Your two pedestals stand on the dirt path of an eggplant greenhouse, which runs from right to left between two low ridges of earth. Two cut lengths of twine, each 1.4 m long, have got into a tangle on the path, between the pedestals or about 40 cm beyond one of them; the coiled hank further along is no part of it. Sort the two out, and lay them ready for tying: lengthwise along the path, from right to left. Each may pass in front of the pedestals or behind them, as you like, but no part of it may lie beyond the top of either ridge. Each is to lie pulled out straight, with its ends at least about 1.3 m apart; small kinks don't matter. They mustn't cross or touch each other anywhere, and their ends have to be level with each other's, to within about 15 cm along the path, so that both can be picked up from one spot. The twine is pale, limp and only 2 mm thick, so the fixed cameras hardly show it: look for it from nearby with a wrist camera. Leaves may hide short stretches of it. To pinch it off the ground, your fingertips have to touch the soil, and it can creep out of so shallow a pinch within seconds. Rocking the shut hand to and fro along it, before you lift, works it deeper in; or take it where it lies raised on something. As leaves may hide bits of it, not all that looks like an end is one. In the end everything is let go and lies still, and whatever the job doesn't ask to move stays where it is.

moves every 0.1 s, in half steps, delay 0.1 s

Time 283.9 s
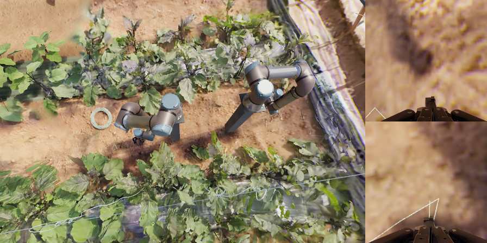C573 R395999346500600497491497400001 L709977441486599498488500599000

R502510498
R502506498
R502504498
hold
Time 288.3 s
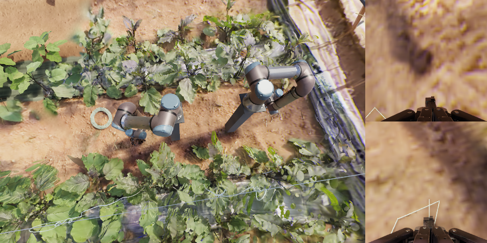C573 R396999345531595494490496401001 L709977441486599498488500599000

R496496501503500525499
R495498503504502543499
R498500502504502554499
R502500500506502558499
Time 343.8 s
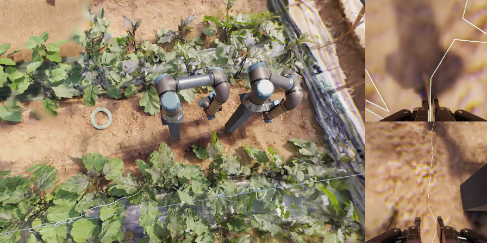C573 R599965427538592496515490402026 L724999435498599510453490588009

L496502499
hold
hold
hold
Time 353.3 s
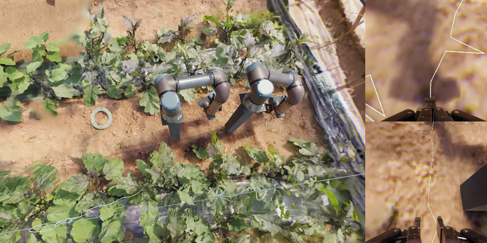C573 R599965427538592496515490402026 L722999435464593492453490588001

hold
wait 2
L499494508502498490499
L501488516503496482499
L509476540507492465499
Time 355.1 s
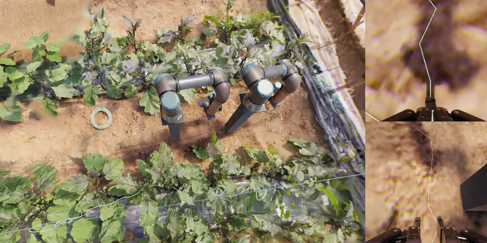C573 R599965427538592496515490402026 L731994471502600501443500582001

L538502538503502494499
L524502523
L514502513
L505502505
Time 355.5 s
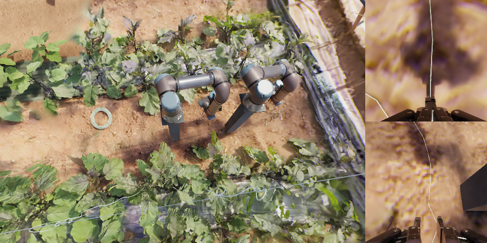C573 R599965427538592496515490402026 L736993476505600502444501583001

hold
L498504500
L496504499
L496504499
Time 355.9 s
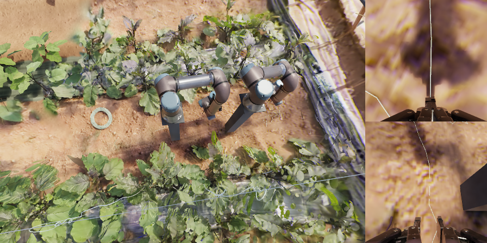C573 R599965427538592496515490402026 L737993477505600503444501583001

hold
hold
hold
hold
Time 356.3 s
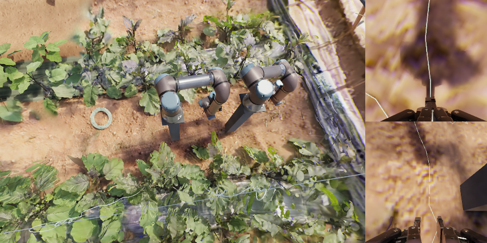C573 R599965427538592496515490402026 L737994477505600503444501583001

hold
hold
hold
hold
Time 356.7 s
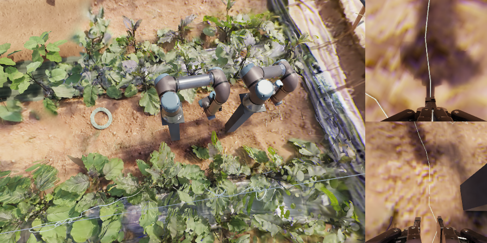C573 R599965427538592496515490402026 L737994477505600503444501583001

hold
hold
hold
hold
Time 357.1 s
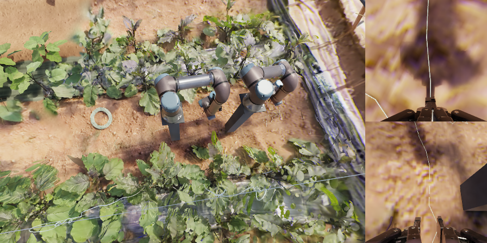C573 R599965427538592496515490402026 L736994477505600502444501583001

hold
hold
hold
hold
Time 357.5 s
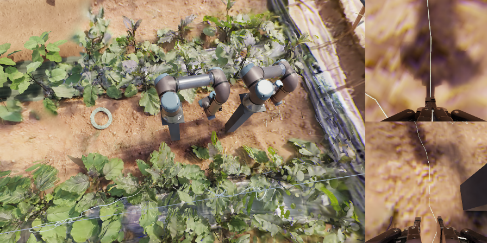C573 R599965427538592496515490402026 L736994477505600502444501583001

hold
hold
hold
hold
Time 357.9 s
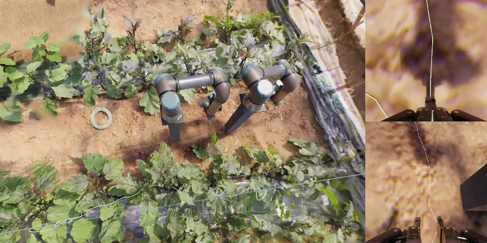C573 R599965427538592496515490402026 L736994477505600502444501583001

hold
hold
hold
hold
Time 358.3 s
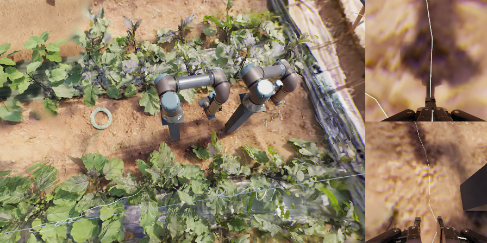C573 R599965427538592496515490402026 L737994477505600503444501583001

hold
hold
hold
hold
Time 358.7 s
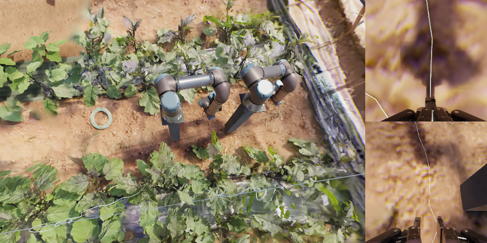C573 R599965427538592496515490402026 L737994477505600503444501583001

hold
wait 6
L500484500500498500514
L500468500500496500508
L499438486498484500508
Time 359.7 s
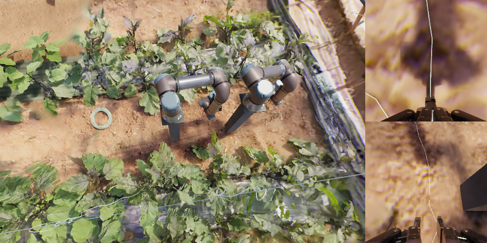C573 R599965427538592496515490402026 L737993477505600503444501583001

L499414473498474500508
L496426432496454501500
L493446397495438503500
L490472368495424503500
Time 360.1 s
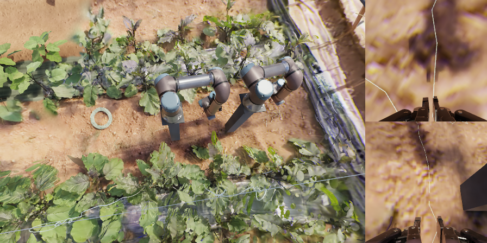C573 R599965427538592496515490402026 L737985473505600502435501576009

L487492349495414505500
L486502345495414505500
L486508345495414505500
L487510361495424503500
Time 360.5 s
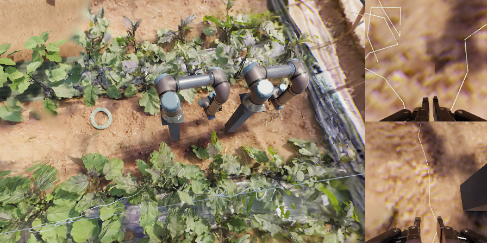C573 R599965427538592496515490402026 L735983456502600501414501550009

L488510376497432504500
L485510404497448504500
L485510426497460504500
L489506451500474502500
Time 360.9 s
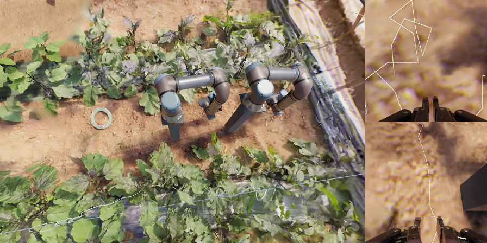C573 R599965427538592496515490402026 L735984442501600500403501523009

L491506470500486502500
L493504482500492502500
L494504491
L492504497
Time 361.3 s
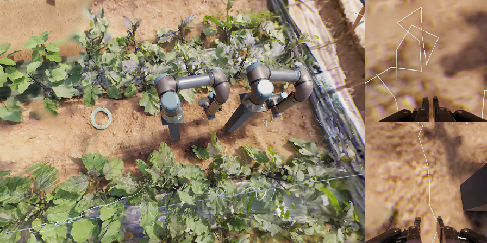C573 R599965427538592496515490402026 L735984437500600500401500515009

L492504497
L492504499
L494502499
hold
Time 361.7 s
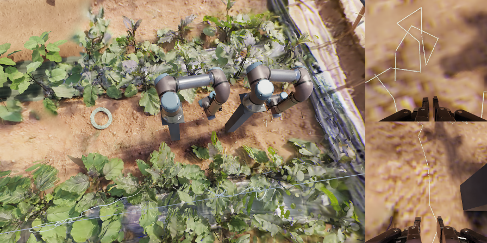C573 R599965427538592496515490402026 L734984437500600500401500515009

hold
hold
hold
hold
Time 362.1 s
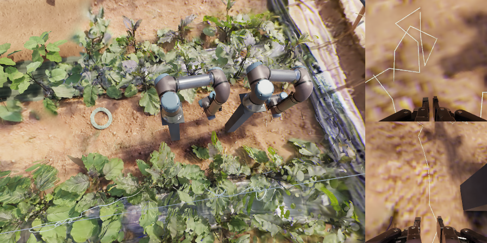C573 R599965427538592496515490402026 L733985437500600500401500515009

hold
hold
hold
hold
